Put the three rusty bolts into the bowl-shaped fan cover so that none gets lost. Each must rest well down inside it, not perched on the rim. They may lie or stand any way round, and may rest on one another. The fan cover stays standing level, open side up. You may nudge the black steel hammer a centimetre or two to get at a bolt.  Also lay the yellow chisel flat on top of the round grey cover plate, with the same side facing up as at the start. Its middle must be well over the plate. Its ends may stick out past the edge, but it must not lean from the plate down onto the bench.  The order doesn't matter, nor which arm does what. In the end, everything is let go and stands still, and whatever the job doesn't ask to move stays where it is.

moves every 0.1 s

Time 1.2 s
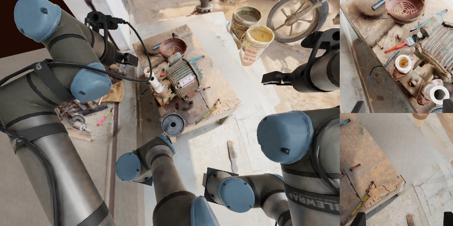C567 R582610317510589544598500479088 L448607348514588546597497476087

L511503497499501500460
L522506494499502501460
L542515488497504502460
L552521484496506503464
L563529481494508504479
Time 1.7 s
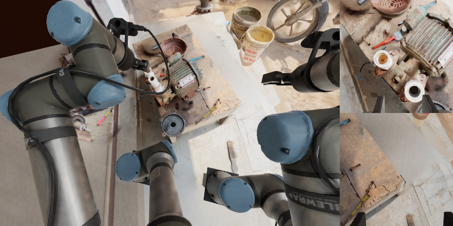C567 R582610317510589544598500479088 L463612343514590541596499470043

L564532481494509504489
L565537481493511505500
L563539482493512505500
L560543484492512506500
L559546486491512506500
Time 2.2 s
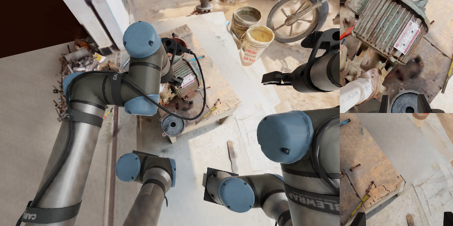C567 R582610317510589544598500479088 L492630335512595528589502454036

L556550488491513506500
L554553489491513506500
L551556490492513506500
L550557491492513506500
L547559492492512506500
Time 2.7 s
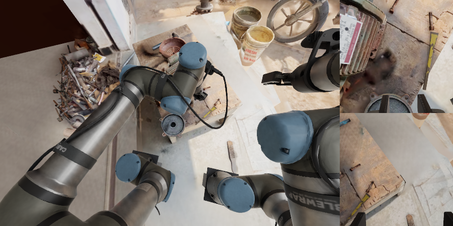C567 R582610317510589544598500479088 L516654331507599513577503436036

L546560492492511506500
L543562493493510505500
L542563494493510504500
L534562495495508504500
L529561495495507503500
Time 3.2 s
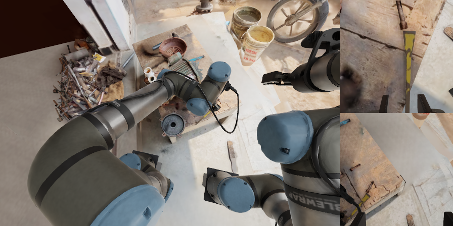C567 R582610317510589544598500479088 L534683328501600502566501425036

L516547497498504502500
L508536498
L502517499
L501508500
hold
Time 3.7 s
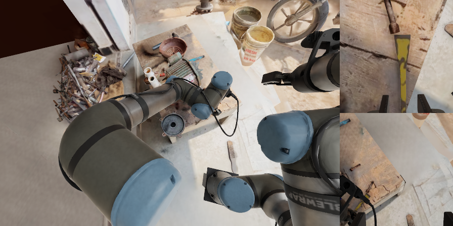C567 R582610317510589544598500479088 L537694327500600500564500424036

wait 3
L500512499
L500525498
L500532497
L500529498
L500521499
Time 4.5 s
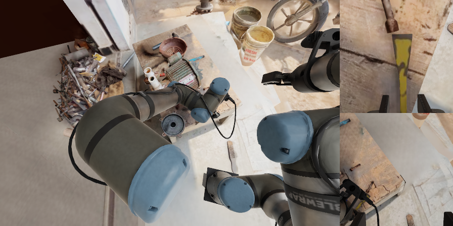C567 R582610317510589544598500479088 L538704327500600500564500424036

L499517499
L500508499500500500464
L499504499499500500464
L500500500500500500465
L500500500500500500480
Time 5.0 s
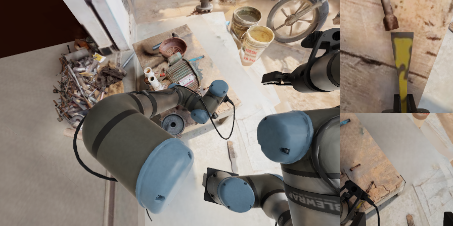C567 R582610317510589544598500479088 L538707327500600500564500424009

L500500500500500500491
L500500500500500500491
L500500500500500500491
hold
hold
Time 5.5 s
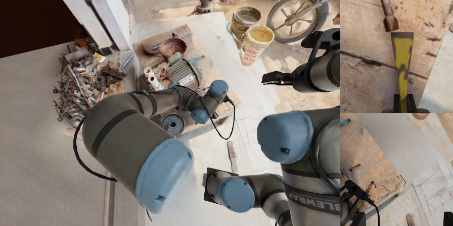C567 R582610317510589544598500479088 L538707327500600500564500424009

hold
L498490499
L496479499
L482463496
L469456493500499500491
L449459487500497500491
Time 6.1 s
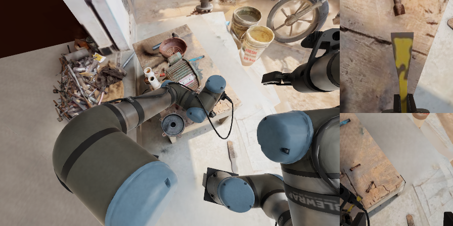C567 R582610317510589544598500479088 L530695324500600500565500424009

L439466484500496500491
L429482482500496499491
L428491482500496499491
L429509482500496500491
L432517483501497500491
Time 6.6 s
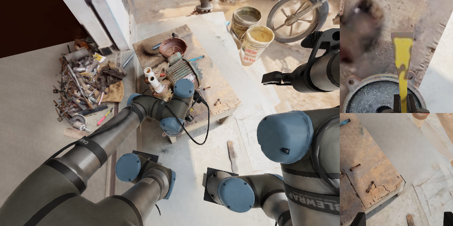C567 R582610317510589544598500479088 L498690316500600500570500428009

L448527488
L464529492
L484526497
L491521498
L498510500
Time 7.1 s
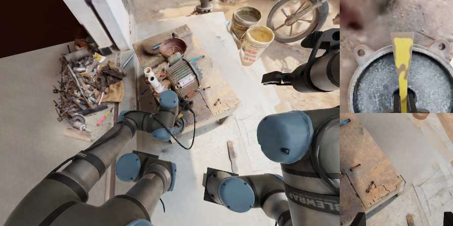C567 R582610317510589544598500479088 L486701313500600500570500429009

L499504499
hold
hold
L500500500500499500516
L500500500500499500516
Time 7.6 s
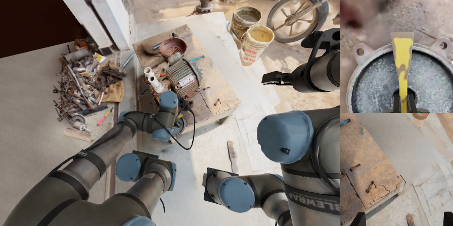C567 R582610317510589544598500479088 L486702313500600500570500429009

L502490501500499500516
L503480501500500500507
L515462504500500500511
L526454505500499500511
L545452510500498500511
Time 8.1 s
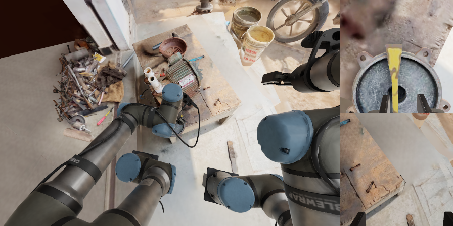C567 R582610317510589544598500479088 L492688314500600500571500430036

L554458513
L563466521500497500500
L564471525500496500500
L565481532500496500500
L564486535500496500500
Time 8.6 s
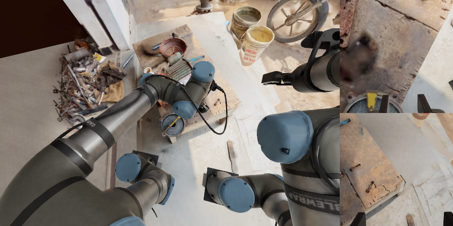C567 R582610317510589544598500479088 L520674325500600500575500433036

L563498539500496500500
L562505540500496500500
L560518539500497500500
L559524538500497500500
L550536531
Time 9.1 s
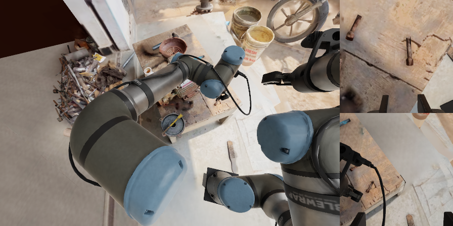C567 R582610317510589544598500479088 L545679341500600500578500437036

L542542526500497500500
L524539515
L514531509
L503516502
L502508500
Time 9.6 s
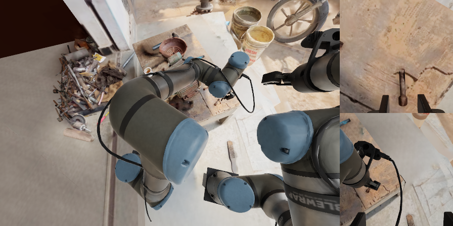C567 R582610317510589544598500479088 L557694348500600500579500439036

hold
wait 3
L500513499500499500500
L499526498500497500500
L499534498
L499531499
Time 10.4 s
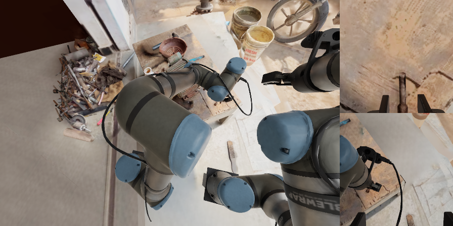C567 R582610317510589544598500479088 L557702348500600500581500441036

L500523499
L499518499
L500509499499499500464
L499504499499499500464
L500500500500499500465
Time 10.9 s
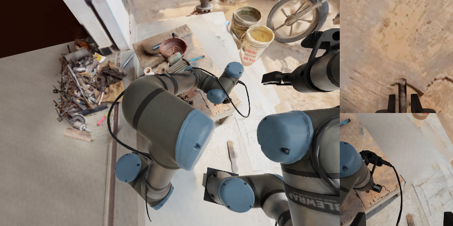C567 R582610317510589544598500479088 L557707348500600500581500442017

L499500501500500500480
L500500501500500500488
L499500500500500500488
L500500500500500500488
hold
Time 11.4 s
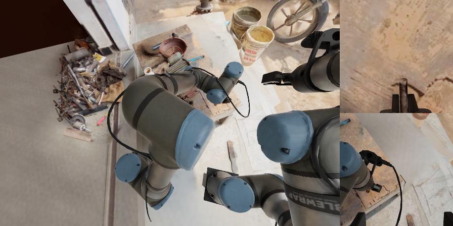C567 R582610317510589544598500479088 L557707348500600500581500442013

hold
hold
hold
L500490502
L501480504
L503462516501499499490
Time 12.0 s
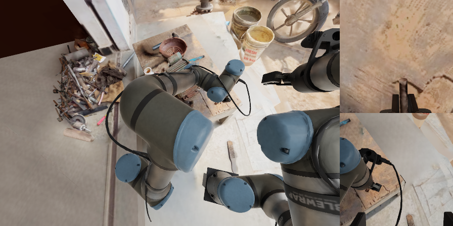C567 R582610317510589544598500479088 L557703349500600499581500442013

L504451526
L503446542501497498490
L501449551500497497490
L495456560500495496490
L490463562500495496490
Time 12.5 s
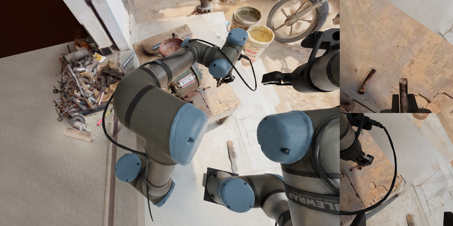C567 R582610317510589544598500479088 L557683367503600500583498445013

L481470564501495496490
L476474564501495496490
L467480563501494496490
L464484562500494495490
L459489560500494495490
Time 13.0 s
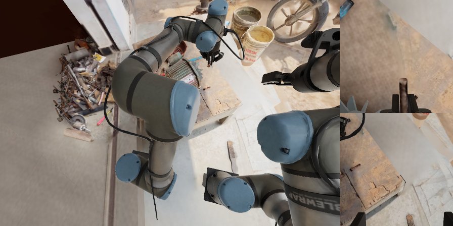C567 R582610317510589544598500479088 L543671398510599502588492453013

L457492559500494495490
L454497558501494496490
L453500557501494495490
L451506555500494495490
L451510554500494495490
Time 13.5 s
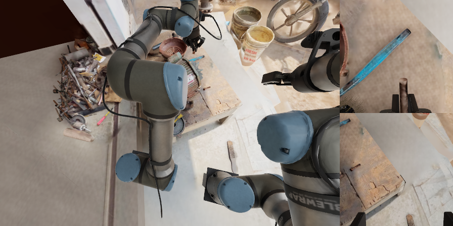C567 R582610317510589544598500479088 L522670425517598504591485462013

L451518553500494496490
L452523551501495496490
L454532548501495496490
L457538546501495496490
L464548540500496497490
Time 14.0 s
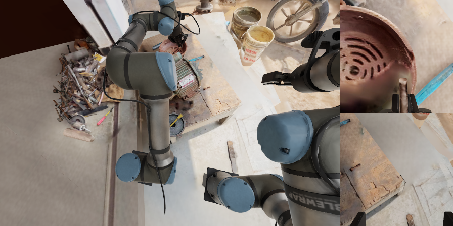C567 R582610317510589544598500479088 L501683447523597507593480470013

L470553536500497497490
L483551524
L492544517
L500531508
L502523505
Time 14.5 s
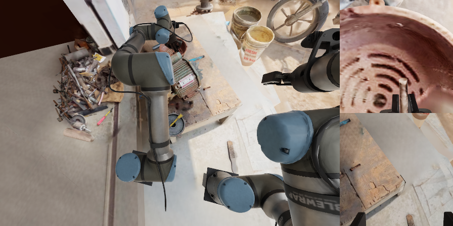C567 R582610317510589544598500479088 L495702456525597507593478471013

L501511502
L501505501
hold
hold
L501501500500499500516
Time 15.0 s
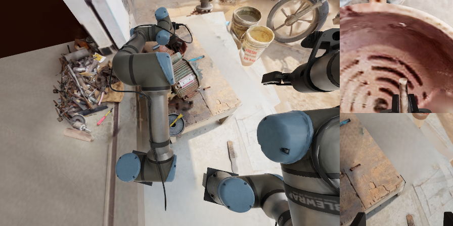C567 R582610317510589544598500479088 L495705456525597507593478471013

L501500500500499500516
L499490498500499500516
L497480495500500500508
L503462485499503502508
L509452477499506503508
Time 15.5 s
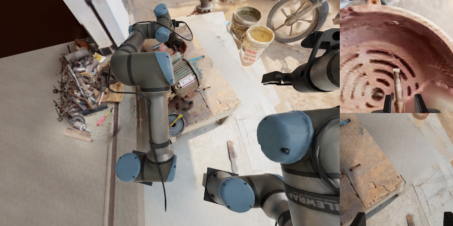C567 R582610317510589544598500479088 L495699454525597507593478472029

L521449465497510506507
L528452459497513508500
L537458453496516510500
L539461453496518511500
L543469451494520512500
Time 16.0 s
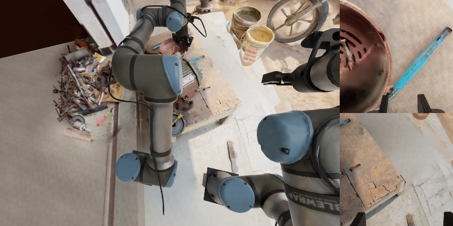C567 R582610317510589544598500479088 L510678433510599495586489450036

L544472452494521512500
L546479450494521513500
L546483449495521513500
L547491448495522513500
L546498447494522512500
